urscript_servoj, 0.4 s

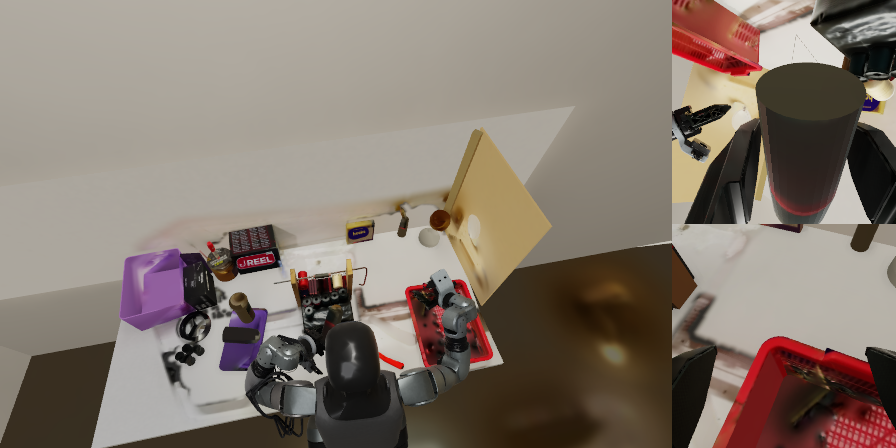R joints -31 -46 -29 -21 -9 78 79, 309 -263 192, 71 35 -61, 41 -91 -4, 82. L joints -31 46 13 -49 26 -75 -76, 189 56 199, 51 -65 -56, 67 71 -22, 46. Camera -132 45 1238, 56 -3 -83, -8 -100 -2
servoj([-0.5468, -0.7996, -0.5008, -0.3730, -0.1576, 1.3534, 1.3848]) # right
rq_move(0) # right
servoj([-0.5329, 0.8040, 0.2255, -0.8512, 0.4616, -1.3103, -1.3306]) # left
rq_move(112) # left

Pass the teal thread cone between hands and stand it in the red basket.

servoj([-0.5404, 0.8019, 0.2092, -0.8545, 0.4663, -1.3051, -1.3292]) # left
rq_move(255) # left
